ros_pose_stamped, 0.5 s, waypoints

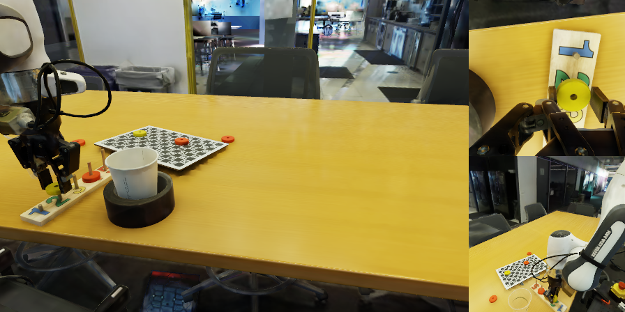R 336 142 44, 0 0 -100, -8 100 0, 37. Camera -8 -364 349, 83 34 -44, 38 -93 -1
pose: {position: {x: 0.3360, y: 0.1416, z: 0.0436}, orientation: {x: 0.041, y: -0.999, z: 0.002, w: 0.001}}
gripper: {position: 0.0374}

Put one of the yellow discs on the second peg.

pose: {position: {x: 0.3357, y: 0.1411, z: 0.0329}, orientation: {x: 0.041, y: -0.999, z: 0.002, w: 0.002}}
gripper: {position: 0.0001}
